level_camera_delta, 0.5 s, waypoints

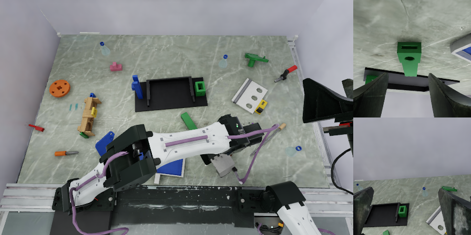R 274 290 188, -11 -21 97, 96 22 15, 90. L 89 667 215, -13 96 25, -86 2 -50, 55. Camera 720, 0 92 39, 100 0 0

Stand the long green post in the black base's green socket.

L495503500498501503499
